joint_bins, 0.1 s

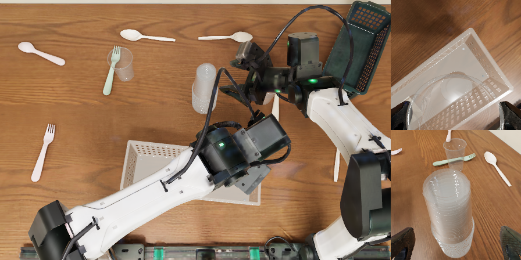R joints 10 102 67 -11 -52 -37, 411 -54 182, 30 84 -45, 93 -36 -4, 72. L joints -61 95 88 -64 -5 -16, 199 -63 203, 24 -22 -94, -68 -73 0, 72. Camera 25 35 904, 33 -1 -94, 0 -100 1

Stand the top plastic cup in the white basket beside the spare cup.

128 128 128 128 128 129 198 128 128 128 128 128 128 198
